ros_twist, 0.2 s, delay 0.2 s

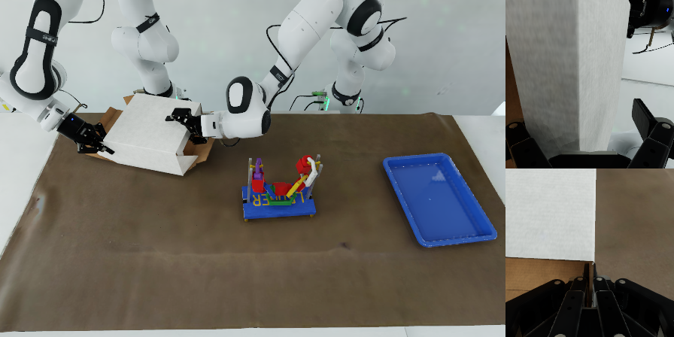R 395 -497 73, 19 71 -68, 98 -22 5, 4. L 334 -285 119, -26 -90 -35, -7 -35 94, 87. Camera 1041 -46 876, -58 3 -82, 2 100 2

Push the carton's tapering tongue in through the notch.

right_twist: {linear: {x: 0.000, y: 0.000, z: 0.000}, angular: {x: 0.00, y: 0.00, z: 0.00}}
right_gripper: {position: 0.000}
left_twist: {linear: {x: 0.006, y: 0.016, z: -0.002}, angular: {x: 0.01, y: -0.01, z: -0.02}}
left_gripper: {position: 0.088}
